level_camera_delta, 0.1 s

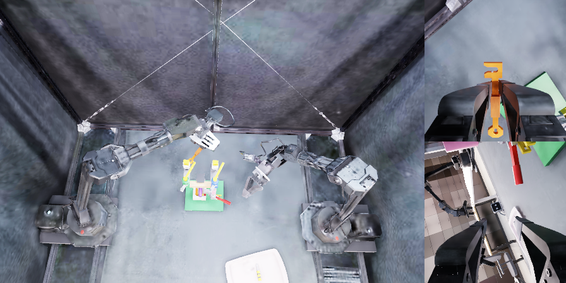R 155 1116 304, -68 34 -65, 33 93 14, 33. L -9 1094 498, 13 99 11, 78 -3 -62, 7. Camera 1256, 2 90 42, 100 -3 0

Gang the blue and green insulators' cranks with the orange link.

R493477453479498527499 L497507498499500502493
